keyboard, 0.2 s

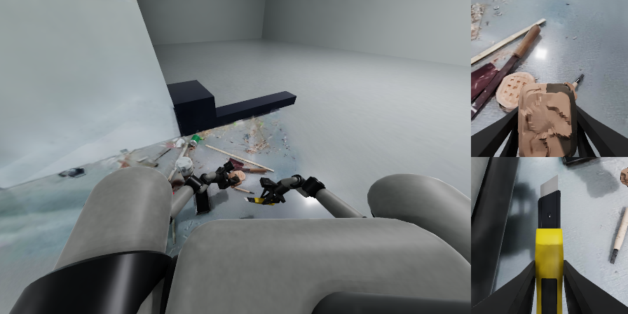R 133 612 294, -66 72 -19, -10 17 98, 29. L -19 616 424, 72 60 34, 39 6 -92, 52. Base. Camera 741, 0 72 69, 100 0 0

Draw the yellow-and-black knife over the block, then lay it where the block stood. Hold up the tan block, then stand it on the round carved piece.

R> d17 w14 i5 q5 l3 x29 L> d8 f5 w28 k4 q6 j3 x41
